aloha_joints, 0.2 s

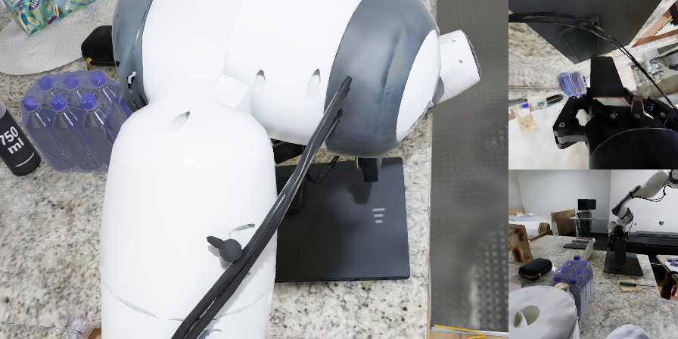R joints -41 26 18 -116 54 99 -122, 529 0 162, 4 92 -38, -94 17 30, 77. Camera -144 -184 789, 69 21 -69, 6 -97 -24
[-0.721, 0.454, 0.311, -2.025, 0.940, 1.733, -2.132, 0.87]

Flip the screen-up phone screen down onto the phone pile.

[-0.734, 0.503, 0.350, -1.989, 0.961, 1.740, -2.417, 0.42]
